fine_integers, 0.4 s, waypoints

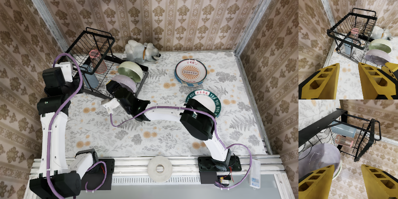R 344 203 199, 79 56 -25, 4 36 93, 58. L 311 356 304, 81 13 -58, 15 -99 -1, 40. Camera -162 8 948, 50 2 -87, -1 -100 -3
34374,20348,19893,6803,19255,12871,5816,31084,35643,30352,-27111,-2003,-14037,3971

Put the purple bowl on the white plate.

40105,18101,17154,8711,17033,10874,5860,30880,35629,30142,-27160,-2008,-13871,4020
